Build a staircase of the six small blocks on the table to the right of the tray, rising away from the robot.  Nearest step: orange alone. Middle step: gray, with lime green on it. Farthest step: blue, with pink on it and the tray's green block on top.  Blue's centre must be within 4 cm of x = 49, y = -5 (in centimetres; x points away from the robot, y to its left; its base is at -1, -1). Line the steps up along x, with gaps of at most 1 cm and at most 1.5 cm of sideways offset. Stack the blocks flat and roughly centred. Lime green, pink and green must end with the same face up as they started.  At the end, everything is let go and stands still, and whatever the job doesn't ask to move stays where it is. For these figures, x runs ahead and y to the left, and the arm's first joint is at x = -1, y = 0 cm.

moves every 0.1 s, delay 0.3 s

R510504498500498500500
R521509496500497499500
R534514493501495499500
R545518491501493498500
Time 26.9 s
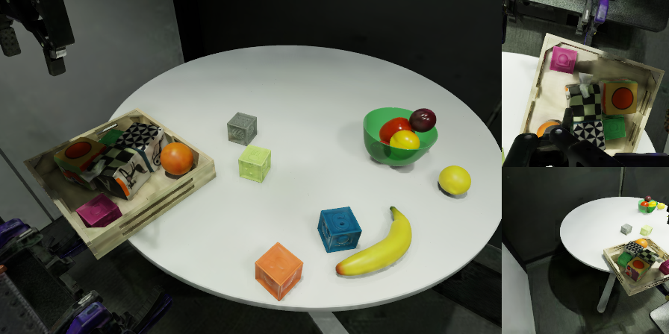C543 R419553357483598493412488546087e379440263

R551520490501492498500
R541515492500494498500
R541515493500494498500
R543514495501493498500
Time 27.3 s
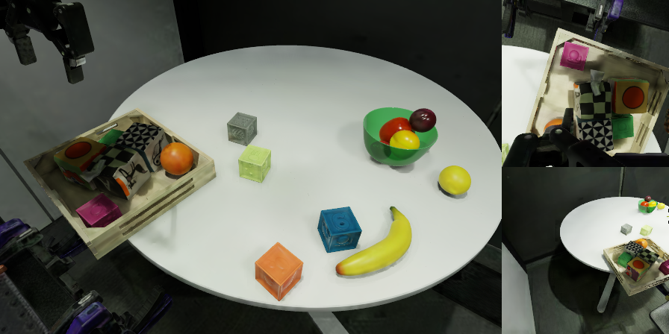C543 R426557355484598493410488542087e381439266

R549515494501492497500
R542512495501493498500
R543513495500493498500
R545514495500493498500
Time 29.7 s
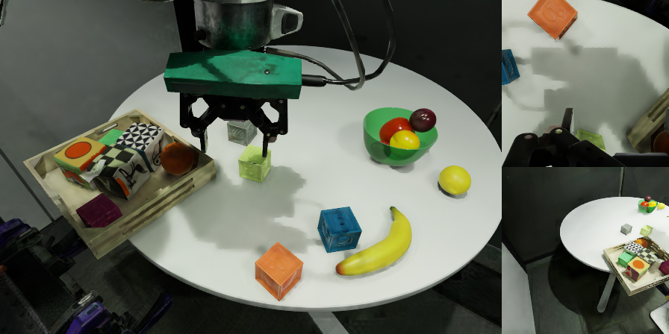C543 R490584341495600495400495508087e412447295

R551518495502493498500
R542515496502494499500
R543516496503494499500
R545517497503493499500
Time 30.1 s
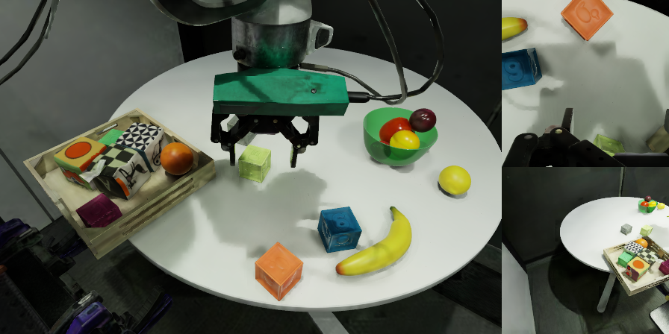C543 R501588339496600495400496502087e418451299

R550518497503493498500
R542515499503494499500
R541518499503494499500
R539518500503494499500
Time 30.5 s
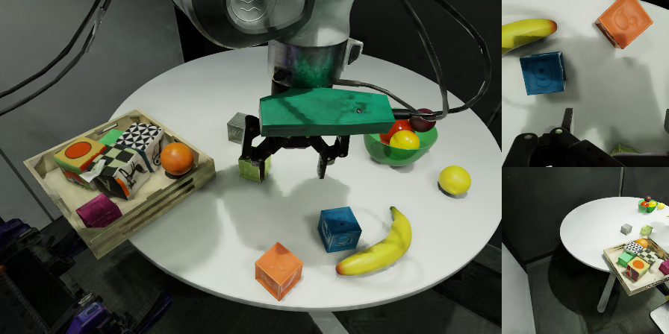C543 R511592336497600496400497496087e425456302

R538517500503495499500
R536516500503495499500
R532513501503496499500
R524509503503497499500
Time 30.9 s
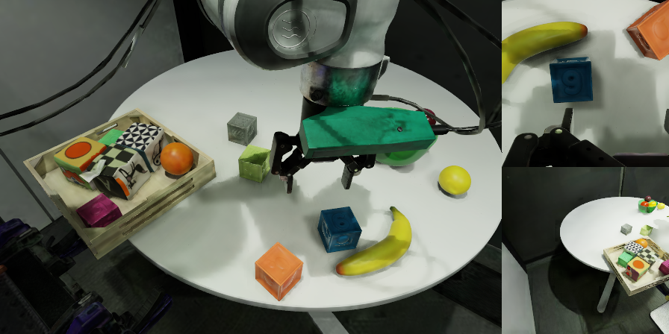C543 R521597334499600496400498491087e432462303

R520508504503497500500
R516508504503498500500
R515508503503498500500
R514508502503498500500
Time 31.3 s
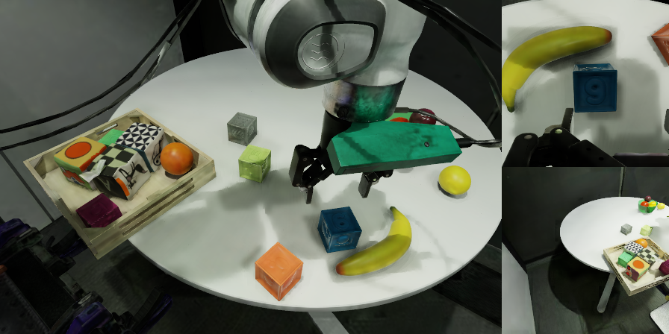C543 R528601333499600497401499488087e437466304

R514508502503498500500
R515507502503498499500
R514506502503498499500
R512504503
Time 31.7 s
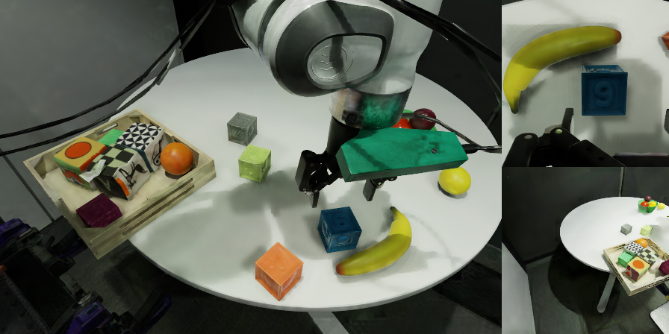C543 R530603333499600498401499486087e439469304

R510503503
R509501504
R508500503
R507500503
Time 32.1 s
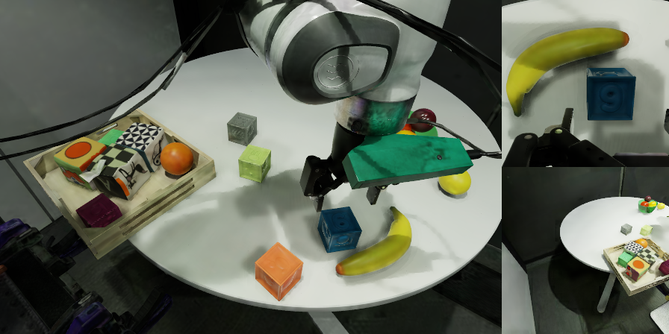C543 R532605333499600498401499485087e441470304

R507500503
R506500502
R504500501
R502500501
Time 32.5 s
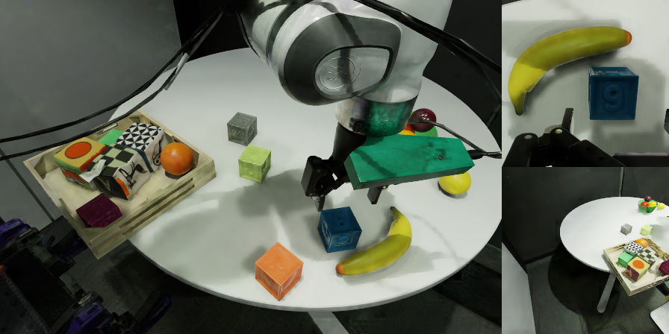C543 R533605333500600499401499485087e441471304

hold
hold
hold
hold
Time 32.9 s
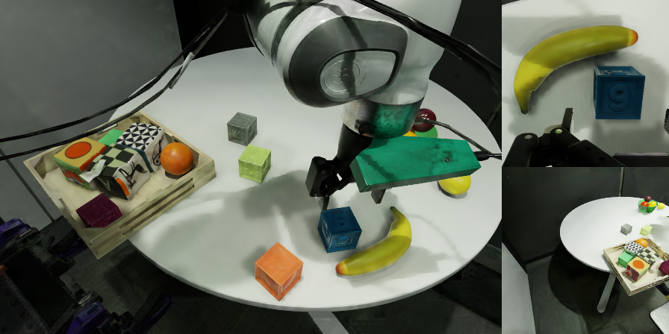C543 R534605333500600500401500484087e442471303

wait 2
R497507497
R494514494
R493525493
R493533493
R494532495
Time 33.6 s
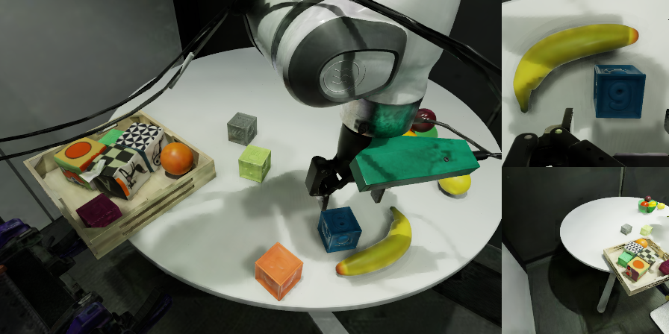C543 R534606334500600500401500484087e442472303

R495528496
R496520498
R498513499
R499506500
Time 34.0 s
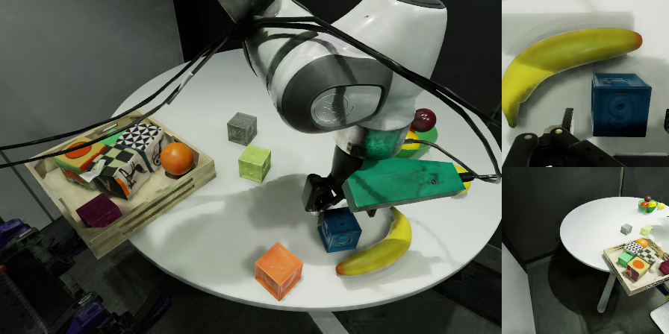C543 R533614332500600500401500485087e445475305

R500502500
hold
hold
R501499500500499500460
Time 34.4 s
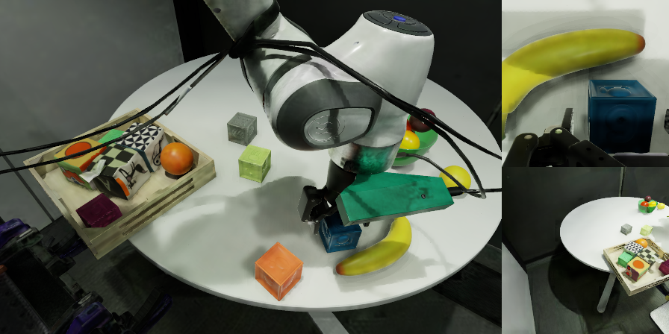C543 R532619332500600500401500485087e446478305

R500500500500499500460
R500500500500500500460
R499500500500500500460
R500500500500500500460
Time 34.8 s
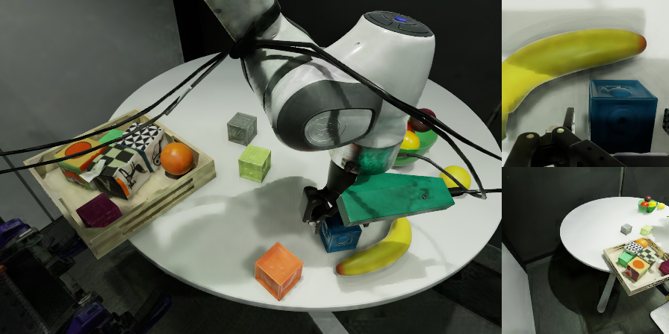C543 R532619332500600500401500484080e446478305

R500500500500500500460
R499500500500500500460
R499500499499500501460
R499500499499500501460
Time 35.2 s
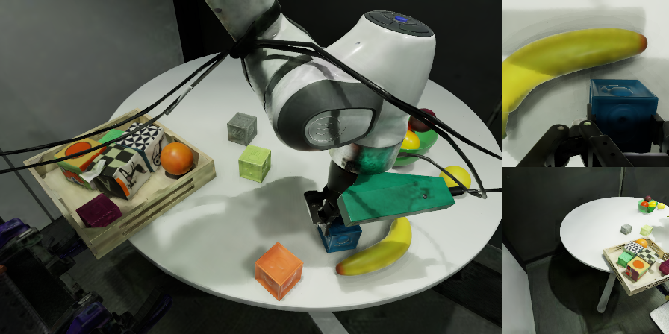C543 R532619332500600500401500484049e446478305

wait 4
R491493499499501501490
R483486498500502500490
R470481502500508500490
R457476507500513500490
R451473511500515500490
R447475515500518499490
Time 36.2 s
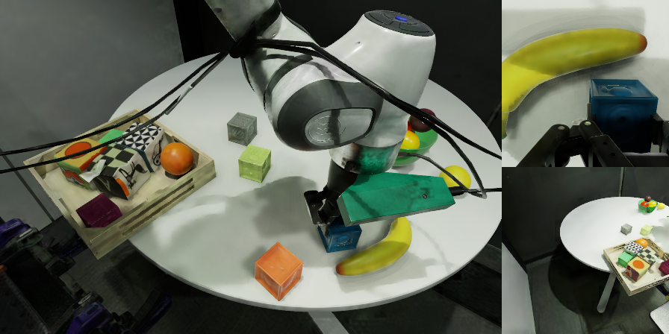C543 R532618332500600500401500485049e446477305

R446479515500520498490
R450483512500520498490
R450487511500520498490
R451488511500521497490
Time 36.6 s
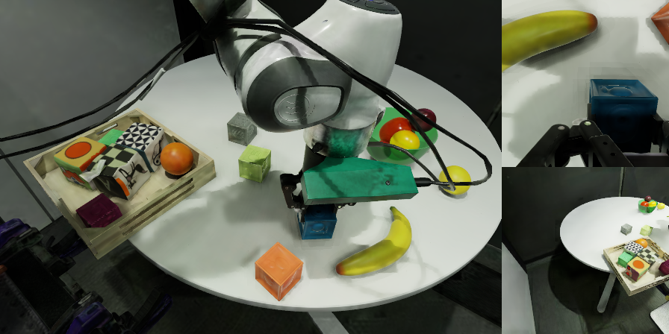C543 R521614337498600500400498498049e440471306

R456489510500520497490
R454489511500521497490
R453489512500522497490
R457488511500520497490
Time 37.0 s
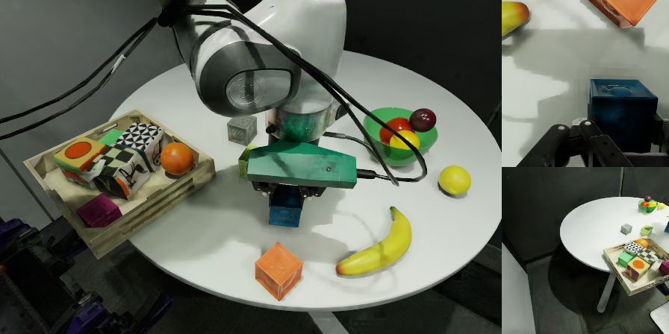C543 R508613342497600500401498516049e433466309

R455489512501521497490
R455489513501522498490
R459489510501520498490
R463493511501519497490
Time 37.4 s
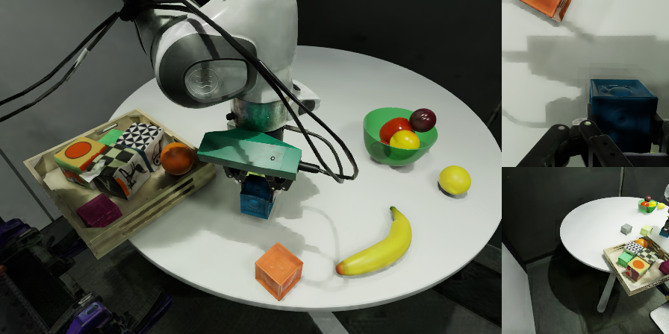C543 R496613348498600499406498534049e426463313

R469496511501518497490
R473498510501516497490
R478498508501514497490
R485497504501511497490
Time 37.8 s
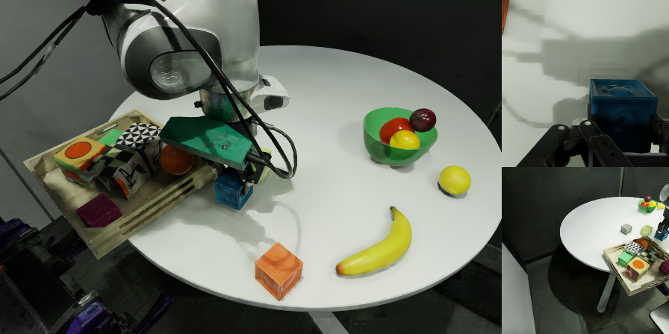C543 R485613354498600499413498550049e421461315

R490500501501508498490
R495502498501506498490
R497505497501504498490
R497507497501504497490
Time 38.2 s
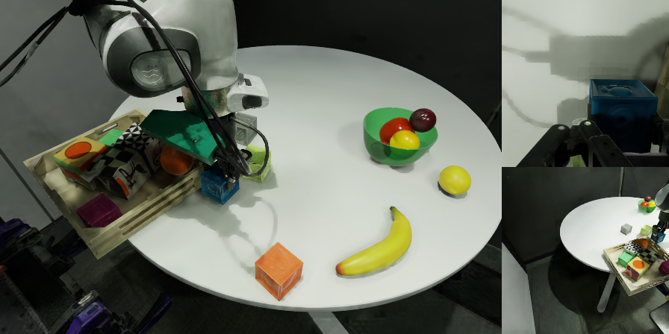C543 R478614358498600499419499559049e418461317

R497509499501503497490
R496510500501503497490
R497508500500502498490
R498505499500502498490
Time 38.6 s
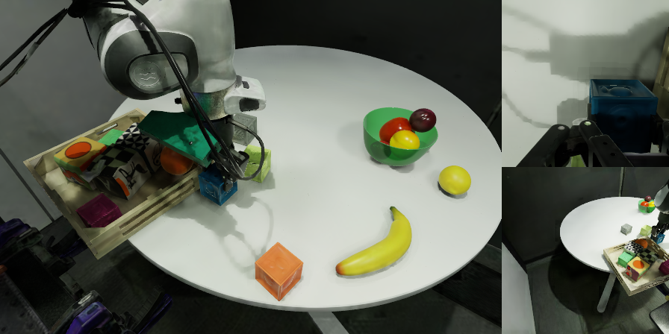C543 R478615358498600499420499561049e417461318

R500502499501503498490
R501500500501503497490
R501499501501503497490
R501499500501502498490
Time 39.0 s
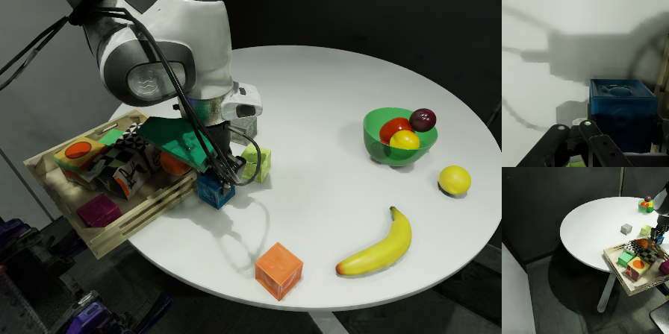C543 R476618358498600499420499560049e418463319

hold
R499500498
R498500498
R498499498
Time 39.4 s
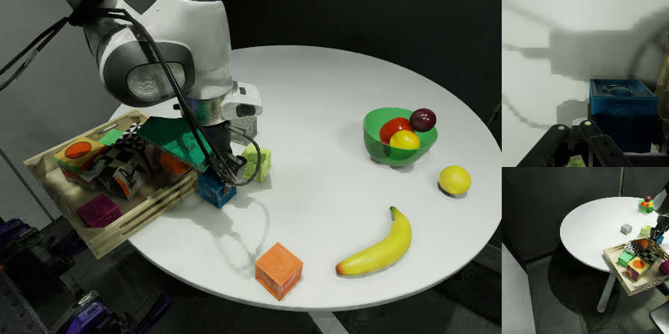C543 R477618359499600500421499562049e418463320

R499499499
hold
R500498499
R501498499
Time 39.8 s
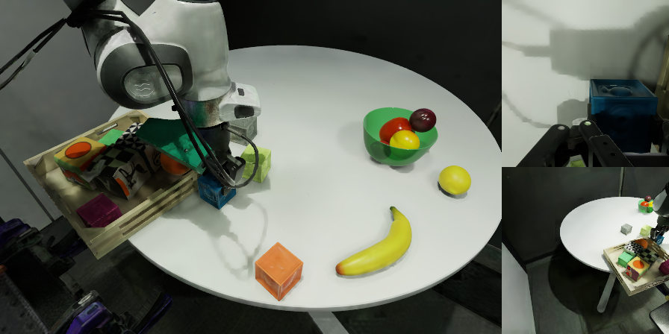C543 R477618359500600500422500562049e418463320

R501498499500500500519
R500498499500500500519
R500498500500500500519
R500498500500500500513
R499498500500500500505
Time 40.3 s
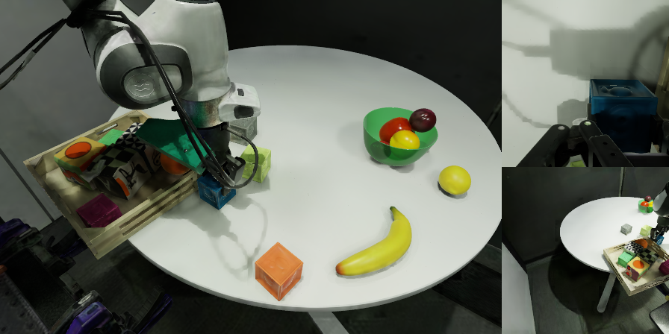C543 R477618358500600500422500562051e418463320

hold
hold
hold
hold
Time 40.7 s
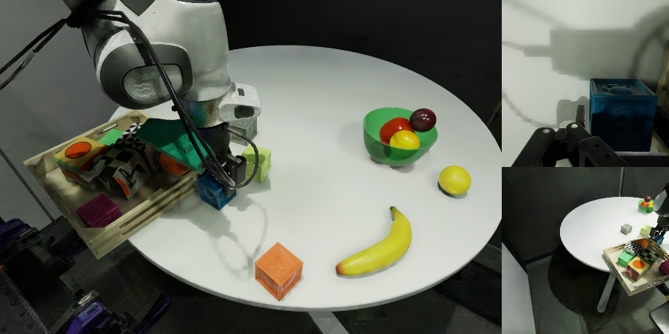C543 R477618358500600500422500562067e418463320

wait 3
R496493496
R492485492
R491465495
R492448499
R498440515500497501500
R502439529500495501500
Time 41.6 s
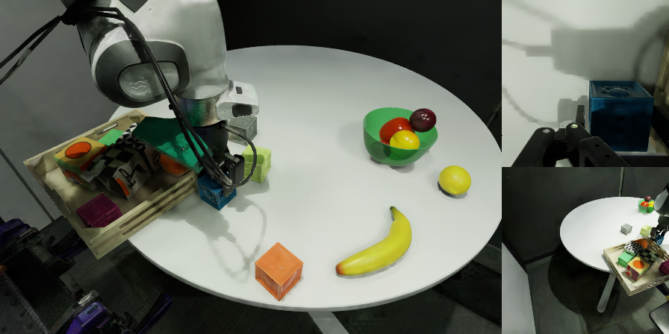C543 R476616357500600500422500563067e416461318

R508457538500495501507
R515475543499495501507
R521492543498495501505
R523506544497495501500
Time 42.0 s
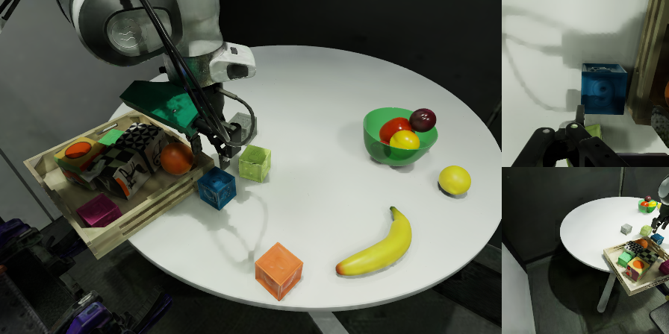C543 R476600362501600501421500561068e410454312

R523516548496494501500
R521522549496494500500
R521526551496493500508
R521527552497493501508
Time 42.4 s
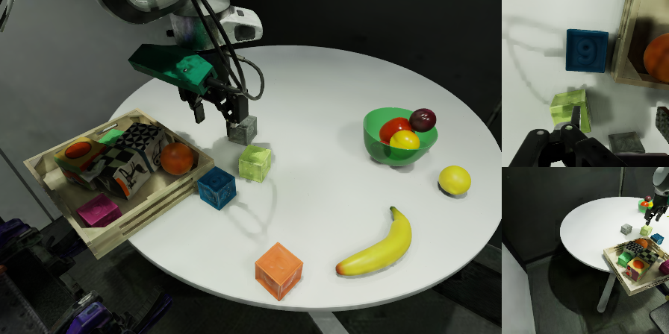C543 R479593374500600503418498558074e409454313

R521526551497494501506
R520526548497494501500
R519525543497495501500
R518524537498495501500
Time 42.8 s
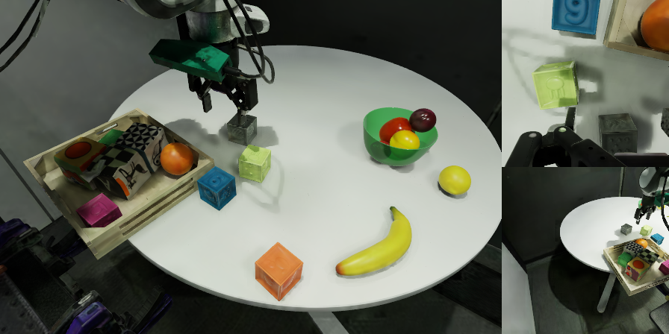C543 R482597387501600502415500553083e412461321

R516523531498496501500
R515521526498496502500
R512518519498497502500
R511517515498497502505
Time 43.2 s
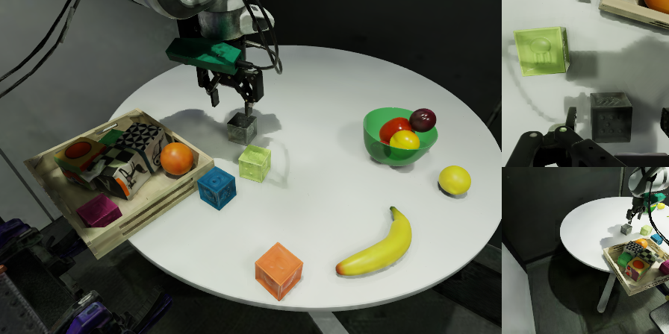C543 R485601398501600502413500549082e414468328

R510517512498498502505
R508517511498498502505
R508518511498498502500
R507519511498497502500
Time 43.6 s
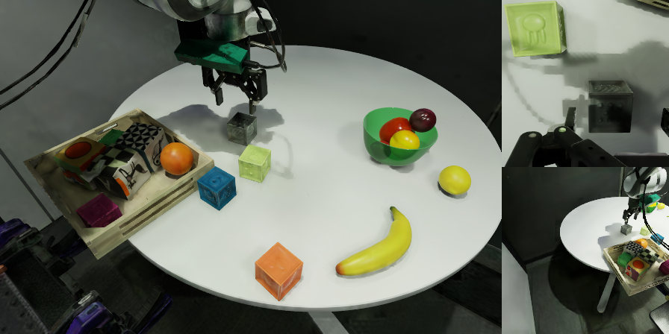C543 R486603403501600501412501548085e416473331

R507519511498497502500
R507517509498498502500
R507514506
R506512504
